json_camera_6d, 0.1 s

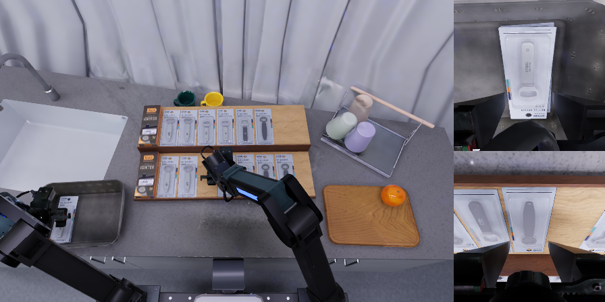R -1 85 1027, 0 -2 100, -100 2 0, 58. L -581 232 986, 1 23 97, -100 3 0, 57. Camera 1035, -1 -47 -88
{"right": {"position": [-0.001, 0.085, 1.027], "rotation": [0.021, 0.999, 0.025, -1.000, 0.021, 0.002], "gripper": 0.058}, "left": {"position": [-0.581, 0.232, 0.986], "rotation": [0.027, 0.972, -0.232, -1.000, 0.027, -0.001], "gripper": 0.057}}

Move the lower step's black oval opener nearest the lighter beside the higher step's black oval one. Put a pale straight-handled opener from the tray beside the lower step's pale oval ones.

{"right": {"position": [-0.001, 0.085, 1.027], "rotation": [0.019, 1.000, 0.024, -1.000, 0.019, 0.000], "gripper": 0.057}, "left": {"position": [-0.580, 0.232, 0.986], "rotation": [0.026, 0.973, -0.231, -1.000, 0.027, 0.001], "gripper": 0.057}}
